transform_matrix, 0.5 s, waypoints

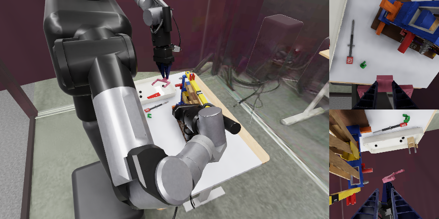R 259 -101 249, 8 84 -53, -98 16 11, 21. L 286 120 239, 3 -30 -95, 39 -87 29, 23. Camera -19 -605 821, 26 64 -72, 92 -38 0
right matrix: -0.174 -0.982 0.079 0.259 -0.515 0.159 0.842 -0.101 -0.839 0.106 -0.534 0.249; gripper: 0.021
left matrix: 0.918 0.395 0.031 0.286 0.385 -0.872 -0.302 0.120 -0.092 0.290 -0.953 0.239; gripper: 0.023

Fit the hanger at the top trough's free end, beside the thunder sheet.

right matrix: -0.461 -0.886 0.049 0.250 -0.413 0.263 0.872 -0.089 -0.785 0.382 -0.488 0.239; gripper: 0.020
left matrix: 0.995 0.096 0.008 0.260 0.093 -0.939 -0.332 0.059 -0.024 0.331 -0.943 0.227; gripper: 0.000
